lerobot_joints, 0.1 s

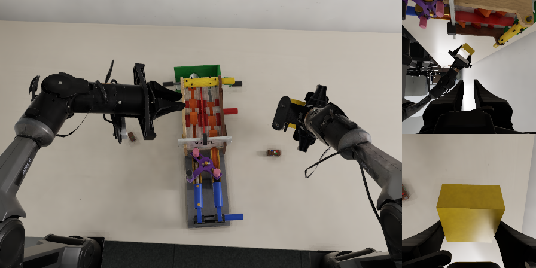R joints 16 94 -50 -30 26 -34, 363 -241 93, 48 -11 -87, 84 -24 49, 72. L joints -8 83 -58 -70 64 -79, 297 82 272, 22 -87 -44, 97 25 -1, 16. Camera -3 12 840, 38 3 -93, 5 -100 -1
{"right_j1.pos": 16.4, "right_j2.pos": 93.5, "right_j3.pos": -49.9, "right_j4.pos": -29.9, "right_j5.pos": 25.7, "right_j6.pos": -34.3, "right_grip.pos": 76, "left_j1.pos": -8.2, "left_j2.pos": 83.5, "left_j3.pos": -58.3, "left_j4.pos": -70.3, "left_j5.pos": 64.5, "left_j6.pos": -79.3, "left_grip.pos": 17}

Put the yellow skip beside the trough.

{"right_j1.pos": 18.2, "right_j2.pos": 92.0, "right_j3.pos": -52.0, "right_j4.pos": -35.6, "right_j5.pos": 17.0, "right_j6.pos": -35.7, "right_grip.pos": 61, "left_j1.pos": -8.2, "left_j2.pos": 83.5, "left_j3.pos": -58.3, "left_j4.pos": -70.3, "left_j5.pos": 64.4, "left_j6.pos": -79.3, "left_grip.pos": 18}
